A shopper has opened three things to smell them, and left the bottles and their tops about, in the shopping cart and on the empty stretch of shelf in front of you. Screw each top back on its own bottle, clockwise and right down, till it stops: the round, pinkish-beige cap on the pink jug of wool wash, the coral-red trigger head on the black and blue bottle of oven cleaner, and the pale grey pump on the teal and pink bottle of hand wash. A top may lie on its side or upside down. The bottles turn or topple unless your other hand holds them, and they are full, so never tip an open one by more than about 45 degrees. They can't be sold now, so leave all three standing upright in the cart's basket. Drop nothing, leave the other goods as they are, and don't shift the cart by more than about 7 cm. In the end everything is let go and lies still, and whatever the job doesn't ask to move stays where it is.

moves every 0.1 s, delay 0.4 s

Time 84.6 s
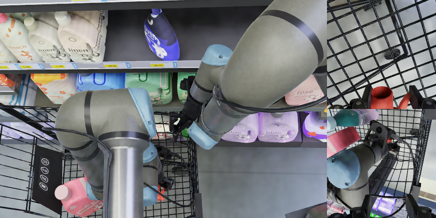C567 R485782340465583457592538498050 L458866326507599486593489465053

R495513494 L516472496481457483490
R495512493 L516473496479458484490
R495512494 L514474497476459485490
R496511494 L513474497475460484490
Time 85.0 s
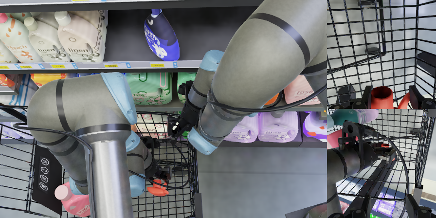C567 R483787338465583457592538498050 L462850325532593481595469510053

R496511494 L510474498472461484490
R496510495 L508474499470463484490
R496510495 L506475498467465485490
R496511495 L505475499466466485490
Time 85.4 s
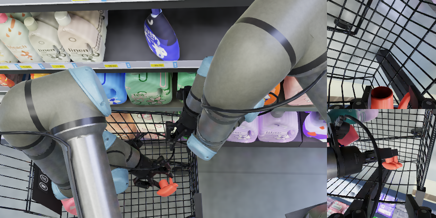C567 R481791335465583457592538498050 L468839324563575481562465570053

R495511494 L504475500464467484490
R495511494 L503474501463468483490
R496509495 L502477501465473484490
R497508496 L501480501468477486490
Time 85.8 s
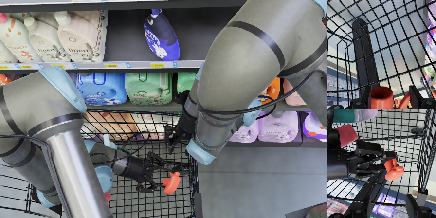C567 R480794334465583457592538498050 L471831324581557487524488596053

R498506497 L501487500479486490490
R498504498 L500492501487491494490
R499502499 L500497500495497498490
L499499501497498499490
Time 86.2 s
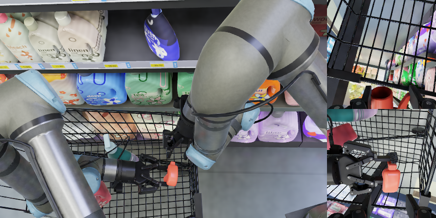C567 R479797332465583457592538498050 L472823324594535498491530595053

L500499499
hold
hold
hold
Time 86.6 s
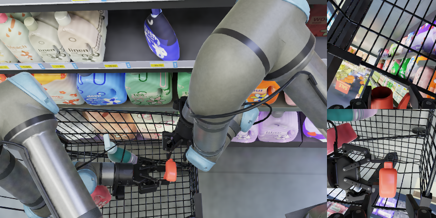C567 R478798332465583457592538498050 L472821324595530502485542590053

hold
R498505499499500500500
R497509497
R494517493498501499500
R492522489498502499500
R490526487
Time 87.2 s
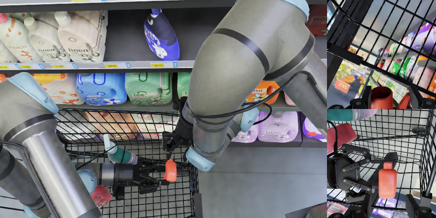C567 R478799331465583456592538498050 L472820324595530502485542590053

R490525487
R491522489
R492519490
R495513493
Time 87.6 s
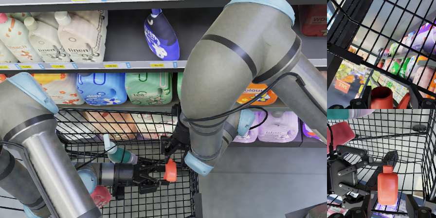C567 R475806328465582455593537495050 L472820324595530502485542590053

R497508495
R499503499
hold
hold
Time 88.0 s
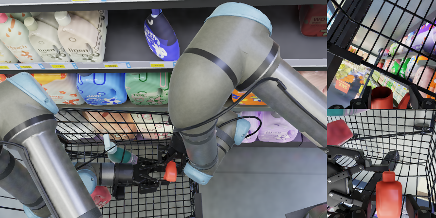C567 R472813324465582455593537495050 L472820324595530502485542590053

hold
R501501500499500500460
R501501500499500500460
R500500500500500500460
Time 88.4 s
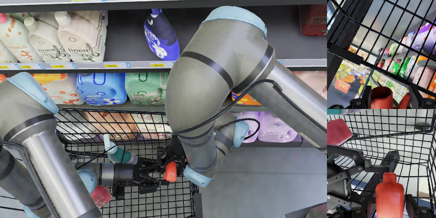C567 R472813324465582455593537495050 L472820324595530502485542590053

R500500500500500500464
R500500500500500500464
R500500500500500500464
hold
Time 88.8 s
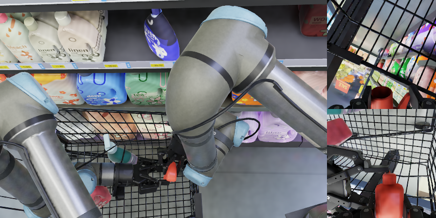C567 R472814324465582455593537495035 L472820324595530502485542590053

hold
hold
hold
hold
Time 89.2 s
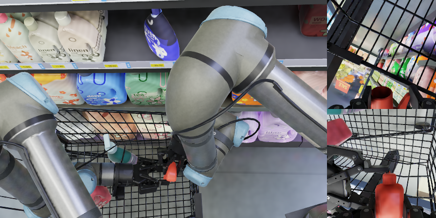C567 R472814324465582455593537495035 L472820324595530502485542590053

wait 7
L500501500500500500514
L500500500500500500513
L500500500500500500513
L500500500500500500509
hold
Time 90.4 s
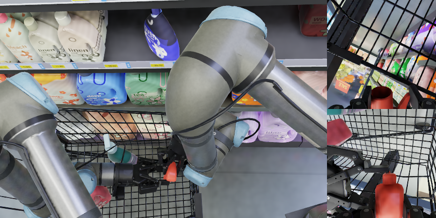C567 R472814324465582455593537495035 L472820324595530502485542590055

hold
hold
hold
hold
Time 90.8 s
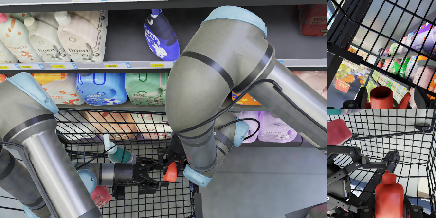C567 R472814324465582455593537495035 L471820324595530502485542590066

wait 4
L496499500
L492498500
R501499501 L481494500
R501498501 L473492500
R506491504499501500490 L462483504506503503500
R511484507 L458477508510507506500
R519480508497504499490 L470468519525517513500
R522481506496506499490 L485465526535524517500
R523484504496508498490 L501466532544531518500
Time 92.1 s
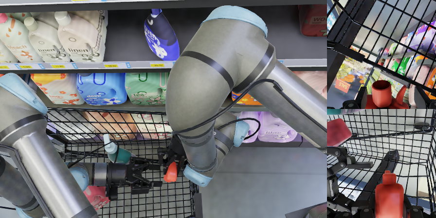C567 R473812324465582455593537495035 L461816324595531501487539591066

R521485503497507499490 L505471531543532516500
R519486503497507499490 L510476530542536514500
R519487503496507499490 L511476530542537513500
R519488502497507499490 L512477531540540513500
